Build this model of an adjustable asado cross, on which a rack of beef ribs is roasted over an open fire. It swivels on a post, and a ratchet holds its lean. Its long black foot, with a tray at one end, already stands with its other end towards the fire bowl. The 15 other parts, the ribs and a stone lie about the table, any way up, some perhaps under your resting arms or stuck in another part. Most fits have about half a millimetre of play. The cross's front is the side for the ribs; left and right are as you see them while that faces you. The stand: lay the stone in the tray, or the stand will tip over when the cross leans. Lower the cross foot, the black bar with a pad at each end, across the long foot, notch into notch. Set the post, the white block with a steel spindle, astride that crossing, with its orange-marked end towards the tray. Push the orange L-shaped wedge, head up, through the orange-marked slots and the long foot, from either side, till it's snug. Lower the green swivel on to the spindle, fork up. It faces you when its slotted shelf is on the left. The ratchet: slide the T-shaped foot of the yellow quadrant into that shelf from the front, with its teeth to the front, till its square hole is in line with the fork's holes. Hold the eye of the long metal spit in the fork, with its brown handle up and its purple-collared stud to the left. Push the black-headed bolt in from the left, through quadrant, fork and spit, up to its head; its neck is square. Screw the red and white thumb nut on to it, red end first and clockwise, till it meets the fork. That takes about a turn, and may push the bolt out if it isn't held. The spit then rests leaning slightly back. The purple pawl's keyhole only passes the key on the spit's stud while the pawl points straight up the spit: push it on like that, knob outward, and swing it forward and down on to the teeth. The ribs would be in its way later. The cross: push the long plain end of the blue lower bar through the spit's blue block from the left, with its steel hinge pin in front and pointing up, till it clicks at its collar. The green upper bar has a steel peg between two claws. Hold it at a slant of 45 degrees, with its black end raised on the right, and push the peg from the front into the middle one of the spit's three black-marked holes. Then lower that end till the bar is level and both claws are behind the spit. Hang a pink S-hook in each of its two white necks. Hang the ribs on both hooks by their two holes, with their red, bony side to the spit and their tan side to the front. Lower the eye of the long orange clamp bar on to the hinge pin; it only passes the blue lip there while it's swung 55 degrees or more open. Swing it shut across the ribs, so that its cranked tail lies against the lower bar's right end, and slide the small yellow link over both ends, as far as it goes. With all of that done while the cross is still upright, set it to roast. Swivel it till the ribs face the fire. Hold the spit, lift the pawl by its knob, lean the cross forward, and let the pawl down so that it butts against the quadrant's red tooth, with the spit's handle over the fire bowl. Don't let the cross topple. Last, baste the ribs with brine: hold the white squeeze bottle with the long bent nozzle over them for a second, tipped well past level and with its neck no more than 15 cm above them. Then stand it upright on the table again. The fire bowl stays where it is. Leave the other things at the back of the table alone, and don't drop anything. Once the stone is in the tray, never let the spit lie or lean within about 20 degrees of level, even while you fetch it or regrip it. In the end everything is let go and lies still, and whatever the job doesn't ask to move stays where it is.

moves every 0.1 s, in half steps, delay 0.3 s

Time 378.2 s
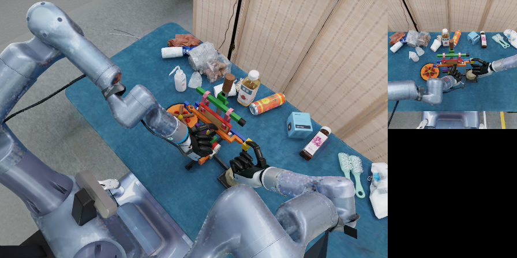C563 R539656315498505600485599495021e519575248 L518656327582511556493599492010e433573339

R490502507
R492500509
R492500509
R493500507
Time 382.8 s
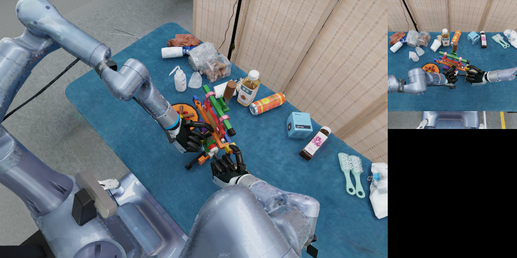C563 R527656313508501600481598501021e515564245 L514655325597512520489599496010e422577350

R482500496 L499500510
R482500496 L499500510
R482500496 L502500510
R482500496 L502500510
R483500497 L500500508
R482500496 L500500508
R482500496 L500500508
R480500495500500503507 L497500506501508501507
R480500492503504503500 L494500503500518503500
R473498490 L493500504499518501500
R470498490503502503500 L493500504499518501500
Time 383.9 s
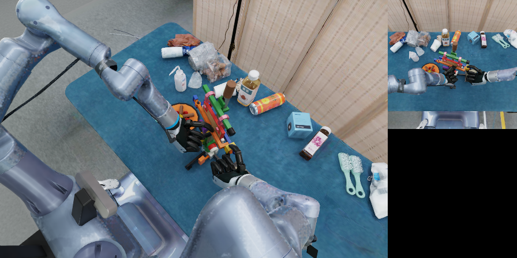C563 R526656313508500600481598501021e515564244 L514656325597512519489599496010e422577350

R466498492503502506500 L493500507500518503500
R465498493503500506500 L493500510500518503500
R460498495504500504500 L493500510501518501500
R458498495504500504500 L493500510501516501500
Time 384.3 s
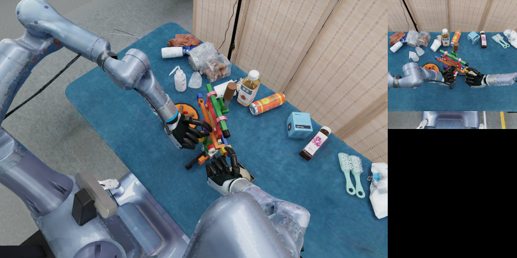C563 R523656311512498599480598504021e515561242 L513655325599513504487599498010e419580353

R456498496504500504500 L496500510501516501500
R452498498504500504500 L496500510501516501500
R450500499504498504500 L494500511503516500500
R449500501504498504500 L494500511503516500500
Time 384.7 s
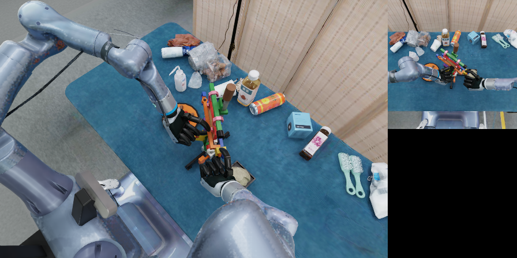C563 R519656310515496599480598507021e515560240 L511655325598514490486599501010e417583354

R448498502504498504500 L496500510503516500500
R446498503504498504500 L497500509500516500500
R446498506506498503500 L499500510500516500500
R448498508506498503500 L497500509500516500500
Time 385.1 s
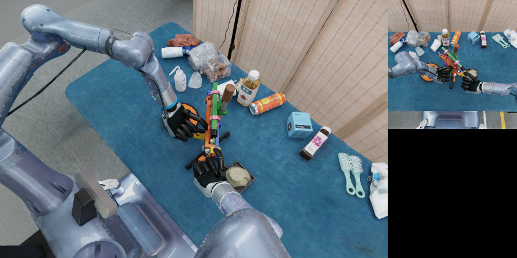C563 R515656310519493598481598510021e516559238 L510656327596514476486599505010e417586355

R449498509504498504500 L499498507501516499500
R452498509503498503500 L500498506501514499500
R453498510504496501500 L500498506501514499500
R455498512504496501500 L501498504501516499500
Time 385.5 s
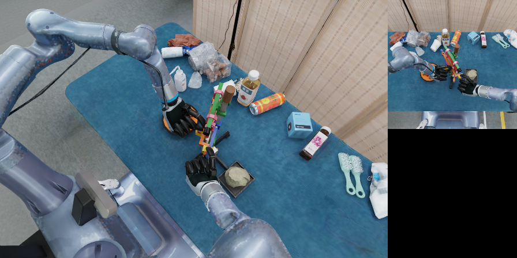C563 R509656311522490597482597514021e517560236 L509656328592514464488599508010e418588354

R465498508 L504498501500508500500
R468500507503498503500 L503498500500506500500
R463500509 L503498500500510500500
R465498510 L503498500500510500500
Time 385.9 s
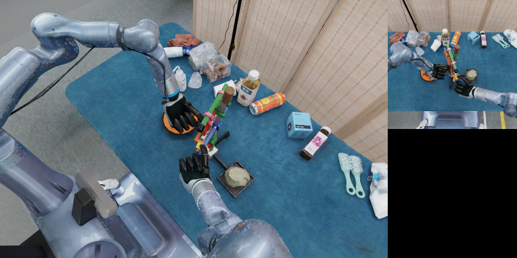C563 R505656313524488596482597516021e518561236 L508656330588514454489599510010e420590354

R466498509503496500500 L501498499499510499500
R463500509503494497500 L501498499499510499500
R465498510 L503498497500510500500
R468498507501492501500 L504498496500506500500
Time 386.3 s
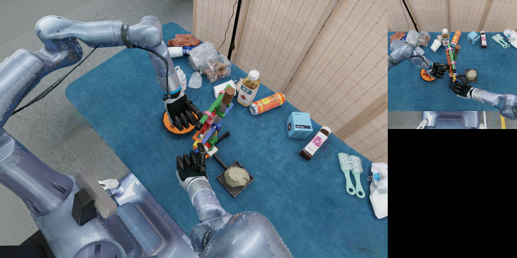C563 R503656315526487596483597518021e517562238 L508656331585515449490599511010e422591353

R469498503503492500500 L506498491
R470498502501490499500 L504498490
R472498503500490500500 L504498490
R472498503500490500500 L506498491
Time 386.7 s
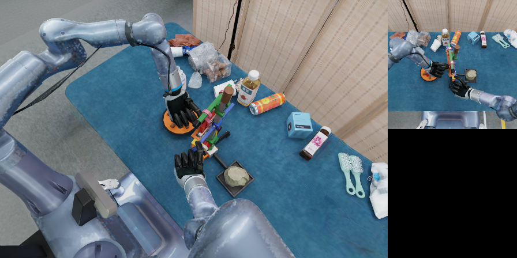C563 R502656316528487595483597519021e516562241 L508656332582515445490599512010e424591352

R472498503501490499500 L506498491
R472498503501490499500 L504498490
R470498502503490500500 L504498490
R472498500503490500500 L504496490
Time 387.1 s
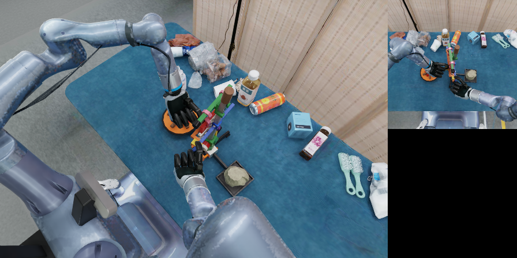C563 R502656316529487595484597518021e516562242 L508656332582515445490599512010e424591351

R472496503501488501500 L504496490
R472496503500488500500 L506496491
R473496502501490499500 L506496491
R473498502501490499500 L504498490
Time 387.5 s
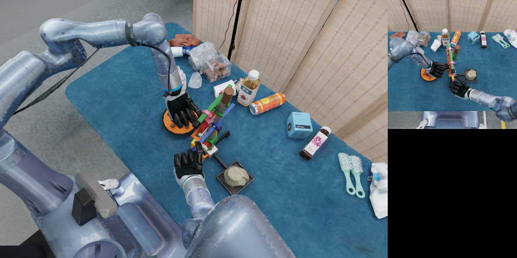C563 R502657316529487595483597519021e515562242 L508656332582515445490599512010e424592351

R473498502501490499500 L504498490
R473498502501490499500 L506496491
R473498502503490500500 L506496491
R473498502503490500500 L506496491
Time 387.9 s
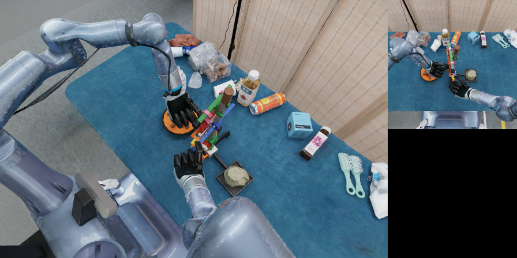C563 R502656316529487595483597518022e516562242 L508656332582515445490599512010e424592351

R473498502501490499500 L506496491
R473498502501490499500 L506496491
R473496502500490500500 L506496491
R473496502500490500500 L506496491
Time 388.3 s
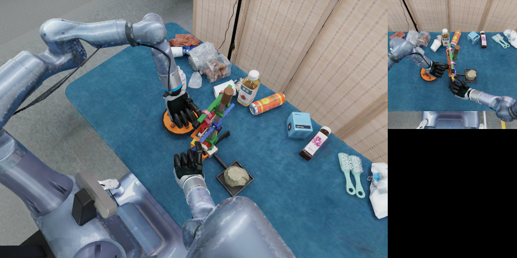C563 R502657316529487595483597519022e516562242 L508656332582515445490599512010e424592351

R473498502501490499500 L506496491
R475498503501490499500 L506496491
R475498503503490500500 L506496491
R475498503503490500500 L506496491
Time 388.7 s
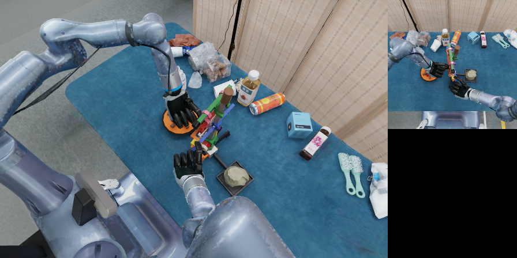C563 R502656316529487595483597518022e515562242 L508656332582515445490599512010e424592351

R475498503501490499500 L506496491
R475496503501490499500 L506496491
R475496503500490500500 L506496491
R475496500500490500500 L506496491
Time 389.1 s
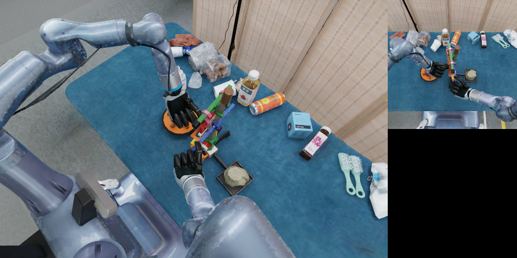C563 R502657316528487595483597519022e516562242 L508656332582515445490599512010e424592351

R475498500501490499500 L506496491
R476498502503490500500 L506496491
R476498502503490500500 L506496491
R476498502501490499500 L506496491
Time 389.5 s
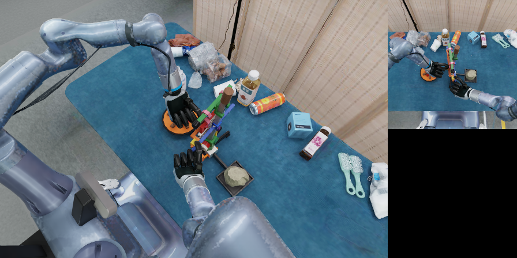C563 R502656316528487595483597518022e515562242 L508656332582515445490599512010e424592351

R476498502501492499500 L506496491
R476498502501492499500 L506496491
R476498502500490500500 L506496491
R476496502500490500500 L506496491
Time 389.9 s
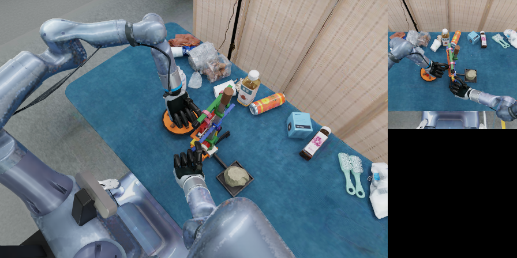C563 R502656316528487595483597518022e516562241 L508656332582515445490599512010e424592351

R476496502501490499500 L506496491
R476498502503492500500 L506496491
R476498502503492500500 L506496491
R476498502503492500500 L506496491
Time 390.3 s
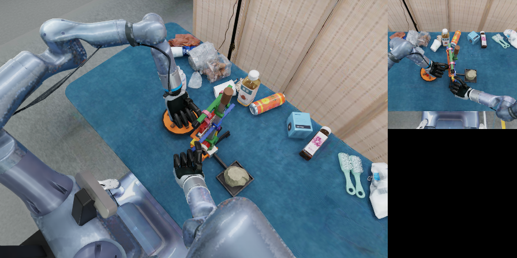C563 R502656316528487595483597518022e516562242 L508656332582515445490599512010e424592351

R476496502501490499500 L506496491
R476496502501490499500 L506496491
R476496502501490499500 L506496491
R483498503500494500490 L504498496499500499490
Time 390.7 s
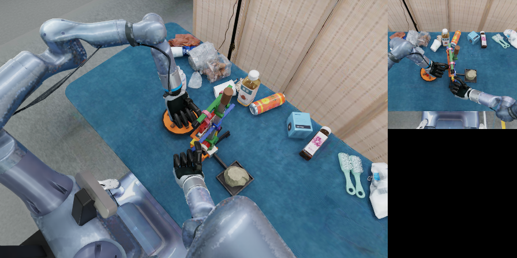C563 R501657316528487595483597519022e516562242 L508656332582515445490599512010e424592351

R490498502500496500490 L501500501
R496498501500498500490
R503500500500500500490
R501500501500500500514 L501500499501500501514
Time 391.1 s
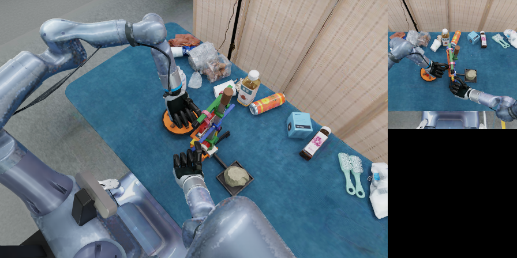C563 R501656316528487595483597518022e516562242 L508656332582515445490599512010e424592351

R500500500500500500514 L501500499501500501513
R500500500500498500509 L500500497500500500509
R501504499 L496502501
R504506496 L497500506
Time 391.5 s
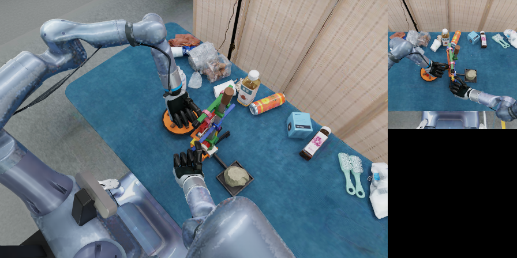C563 R501656316529487595483597519022e516562242 L508656331582514445490599512012e424592351

R506504494 L497500506
R504502487499502499522 L493496507501500501523
R501500482499500499522 L490490510501500501523
R498500487500500500513 L473490524504502496516
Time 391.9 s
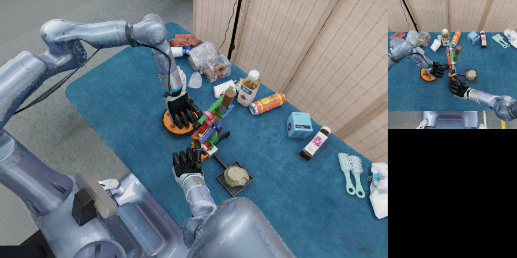C563 R501656317528486595482597519023e516562241 L508656331582514445490599511013e424592352

R501498496500500500505 L457490536507504490508
R495506473497504506500 L472498537515506481519
R489512445497506511500 L499500524522510474518
R499518452496516521500 L511500514524512470523
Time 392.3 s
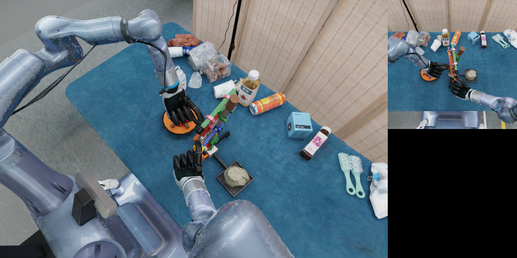C563 R502656315528486595483597519041e516562240 L504654334581514444492599514033e420591353

R514516474495522528500 L510500518524510470517
R515512487496522530500 L509502517524510470516
R515514487496522530500 L510502515525512469511
R515514487495522531493 L510506515525512471507
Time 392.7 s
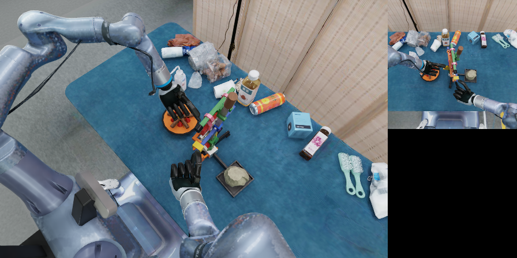C563 R501658307537492593474595518041e519563237 L503655338579509440510595528056e409592358

R515514487496520530493 L510506518525512471500
R515514487496520527500 L509510514524512470500
R514518489496522530500 L509514514524510470500
R507520493496522530500 L507518513525512471500
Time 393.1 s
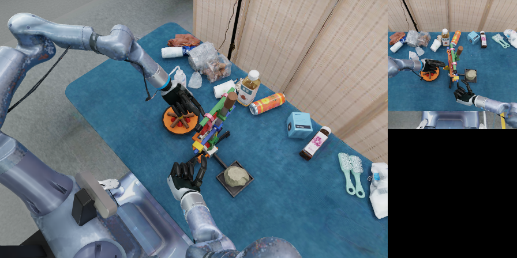C563 R504661305553506585456587521041e522566231 L505656342575504434532585542065e401595360

R504524496498522528500 L509518511525512471500
R499528499498522531500 L509520511522512471500
R499532501499524533500 L509522511522512471500
R490536507502524530500 L509524514522510471500
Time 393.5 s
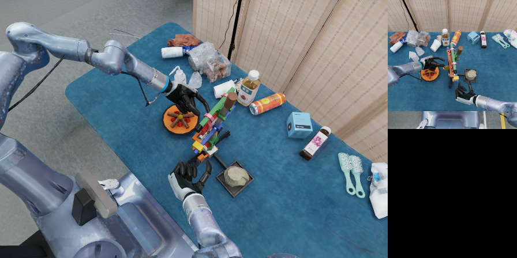C563 R507665303563521575442577527041e525570228 L507658345570502428552567553065e394602360

R487542507500526531500 L509526511522512471500
R480550512500526531495 L509528511522512471500
R476552516502526530495 L510528513521510470500
R468558519502526530500 L511526511521512470500
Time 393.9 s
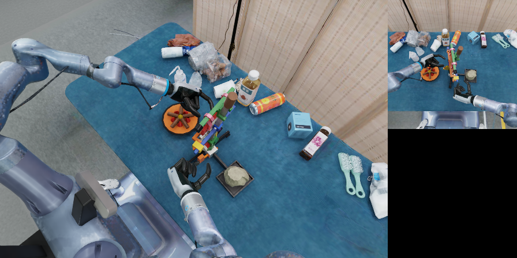C563 R506671304569535563433563538041e528578229 L508663347563502422569545557065e391612359

R465560524503526528500 L510526507522512471500
R475540514503518520500 L506514500515510481500e520528488
R473540516502516518500 L506516497514508483500
R469550523505520521500 L509520506521510479500
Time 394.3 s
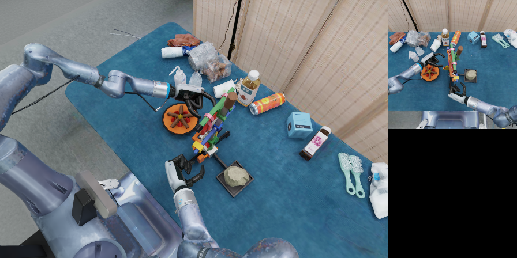C563 R502682307571549550430549552036e529593233 L510669351558502418580521557066e395615357

R471542519504518518500 L507520501514508483500
R470540516502516518493 L504506493506506491500
R475540520503518517493 L503500494
R472540517503516517500
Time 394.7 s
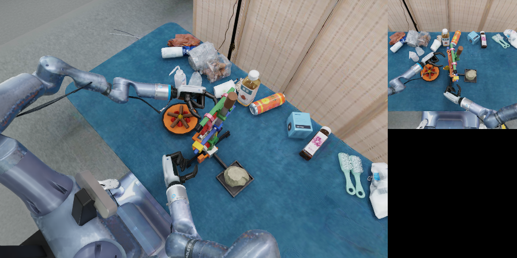C563 R497690311570557542432538562036e527608236 L511673352554505416584503554066e399622354

R479528510502510513500
R490522510503508508500
R497522511502506507500
R499520510500504506500e489516509
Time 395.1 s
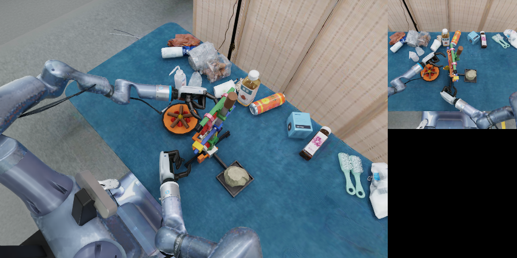C563 R492698314568564536435530570029e523619238 L512674352552505415585501552066e402624353

R497516509501504504500
R496514507
R496514507501502504500
R497514506501502504500
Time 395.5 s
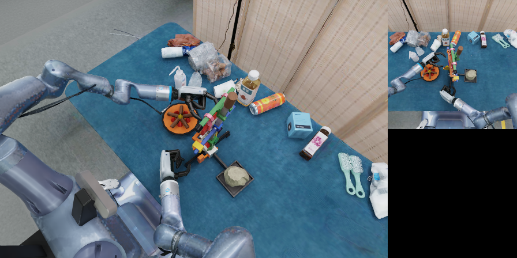C563 R492702316567567533437527573029e521623238 L512674352552505415585500552066e402624353

R496514507501504504500
R496508504
R496504501
hold
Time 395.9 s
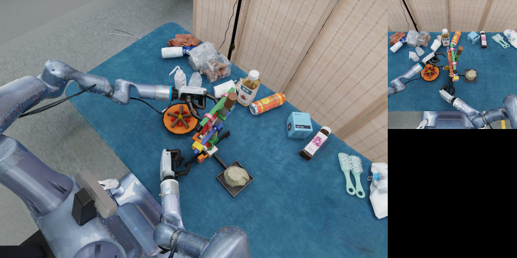C563 R492705318566568532438524575029e519626238 L512674352552505415585500552066e402624353

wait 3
R507508504
R516516507
R520520508
R516520507
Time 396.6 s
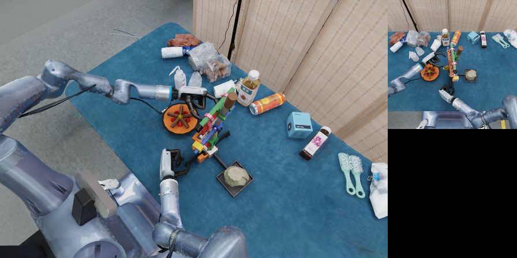C563 R492706318566569532439524576029e518627238 L512674352552505415585500552066e402624353

R509514503
R506508503499498499484
R503506506497498500484
R503502506500498500484
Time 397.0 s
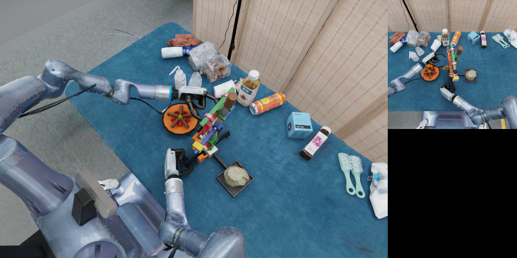C563 R496709320566569532439523576029e518628238 L512674352552505415585500552066e402624353

R503500503500498500491
R501498501501498499494
R501498501500500497494
R501498501500500497494
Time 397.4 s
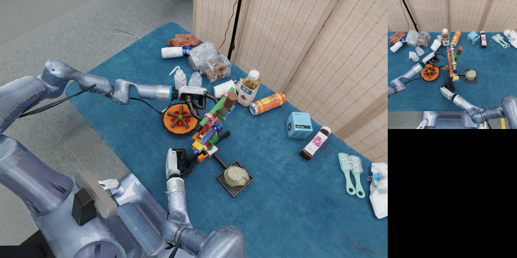C563 R496710320565569531438524575010e518628239 L512674352552505415585500552066e402624353

R499498496500496500494
R497498492500492500494
R496498487501490499494
R494498486501490499494
